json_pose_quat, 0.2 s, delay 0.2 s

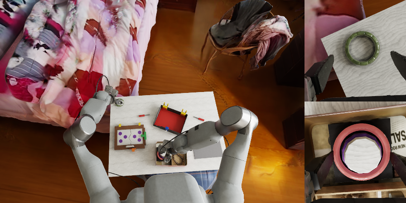R 311 -36 54, 5 26 -97, 98 -18 0, 81. L 707 274 81, 35 -14 -93, -36 -93 1, 81. Camera 49 49 1391, 44 -2 -90, -6 -100 -1
{"right": {"position": [0.311, -0.036, 0.054], "rotation": [0.083, -0.760, -0.637, -0.101], "gripper": 0.081}, "left": {"position": [0.707, 0.274, 0.081], "rotation": [0.038, 0.965, -0.177, 0.189], "gripper": 0.081}}

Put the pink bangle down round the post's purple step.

{"right": {"position": [0.312, -0.037, 0.054], "rotation": [0.083, -0.759, -0.638, -0.102], "gripper": 0.095}, "left": {"rotation": [0.038, 0.965, -0.178, 0.189], "gripper": 0.082}}
